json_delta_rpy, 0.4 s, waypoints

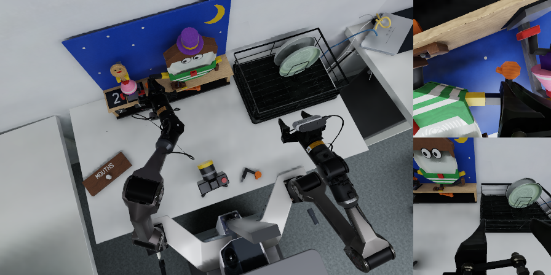R 218 -292 267, 88 -1 -47, 0 -100 2, 75. L 524 126 222, 98 11 -13, -6 93 37, 10. Camera 23 72 1080, 26 -8 -96, -32 -95 0

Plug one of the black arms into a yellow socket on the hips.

{"right": {"position": {"x": -12.7, "y": 25.3, "z": -30.0}, "rotation": {"roll": -2.8, "pitch": 9.0, "yaw": 6.4}, "grip": 0.35}, "left": {"position": {"x": -10.8, "y": -0.6, "z": 2.0}, "rotation": {"roll": 0.1, "pitch": 0.4, "yaw": -0.7}, "grip": 0.34}}
